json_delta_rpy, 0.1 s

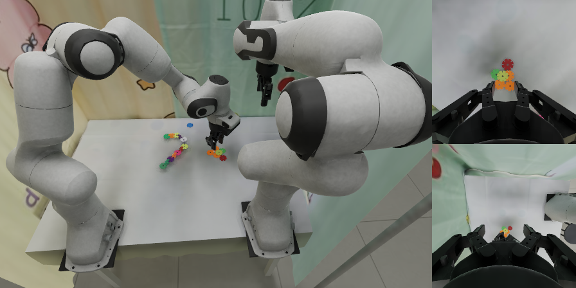R 328 -315 308, 0 1 -100, -100 3 0, 85. L 326 -149 64, 0 1 -100, -75 66 1, 42. Camera -404 -96 863, 67 -4 -74, -7 -100 0

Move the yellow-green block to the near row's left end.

{"left": {"position": {"x": -0.6, "y": -0.3, "z": -3.7}, "rotation": {"roll": 0.0, "pitch": 0.0, "yaw": -0.5}}}
